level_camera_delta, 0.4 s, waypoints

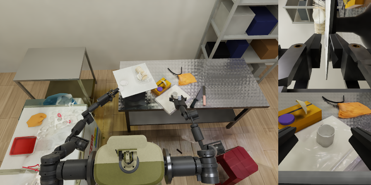R 350 1322 870, 0 49 87, 100 0 0, 77. L -192 1241 878, 73 0 68, 0 100 0, 13. Camera 1461, 0 82 57, 100 0 0

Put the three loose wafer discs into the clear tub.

R500500500500500500501 L500499500500500500488
